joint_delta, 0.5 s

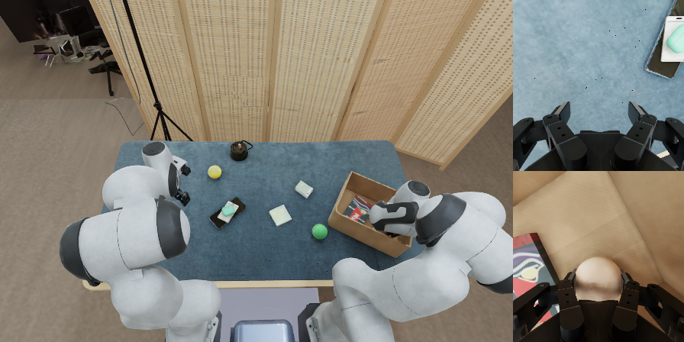R joints -81 18 40 -147 -32 158 1, 356 -498 44, -1 0 -100, -84 -54 1, 50. L joints 6 -4 8 -150 1 145 -5, 419 352 145, -1 0 -100, -46 -89 0, 78. Camera -136 39 1189, 56 -1 -83, 1 -100 2

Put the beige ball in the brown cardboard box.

R500499500499500500500524 L500500500500500500500501
